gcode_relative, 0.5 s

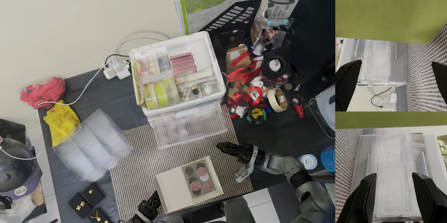R 253 -113 107, 55 83 -3, 7 -1 100, 38. L 167 93 75, 58 -81 -7, -10 1 -99, 82. Camera 196 25 1006, 22 -1 -97, -26 -96 -5

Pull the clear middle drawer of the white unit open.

T1 G91 G1 X2.9 Y4.5 Z0.6 A-0.6 B-1.1 C1.9 S37.5
T2 G91 G1 X-2.2 Y-10.0 Z1.7 A-0.4 B-2.0 C-2.2 S81.8
